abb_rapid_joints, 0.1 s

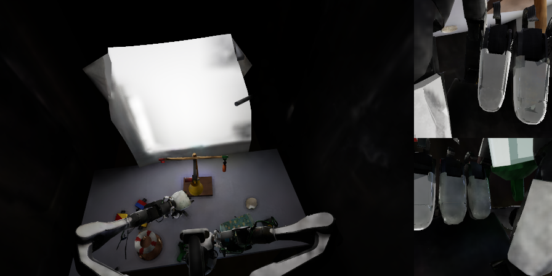R joints -37 -47 20 -48 18 -10, 116 14 161, -83 40 -39, -43 -90 0, 46, tips 43 102 67, 45 31 75, 27 72 3, 40 72 -13, 54 69 -27. L joints 36 -67 63 -147 9 -131, 416 86 34, -18 -20 -96, 74 -68 1, 14, tips 30 -82 64, 28 -41 67, 28 -67 7, 43 -64 -4, 59 -60 -15. Camera -71 -33 1175, 65 -4 -76, -9 -100 -3
T_ROB_R: MoveAbsJ [-36.7,-47.1,20.4,-48.0,18.0,-9.8], vmax, fine, tool0;
T_ROB_R: g_MoveTo 46.0;
T_ROB_R: Set_thumb [42.8,102.5,67.2];
T_ROB_R: Set_index [45.2,31.1,74.8];
T_ROB_R: Set_middle [27.1,71.9,3.0];
T_ROB_R: Set_ring [40.3,72.1,-12.5];
T_ROB_R: Set_little [53.5,69.0,-27.0];
T_ROB_L: MoveAbsJ [36.5,-67.5,63.0,-146.7,8.9,-130.9], vmax, fine, tool0;
T_ROB_L: g_MoveTo 13.7;
T_ROB_L: Set_thumb [29.7,-82.4,64.5];
T_ROB_L: Set_index [28.4,-41.2,67.1];
T_ROB_L: Set_middle [27.6,-67.2,6.7];
T_ROB_L: Set_ring [42.8,-63.9,-4.4];
T_ROB_L: Set_little [59.3,-59.8,-14.6];

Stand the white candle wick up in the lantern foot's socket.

T_ROB_R: g_MoveTo 26.2;
T_ROB_L: MoveAbsJ [37.0,-66.9,62.5,-144.9,10.3,-130.7], vmax, fine, tool0;
T_ROB_L: g_MoveTo 0.0;
T_ROB_L: Set_thumb [29.8,-82.6,64.6];
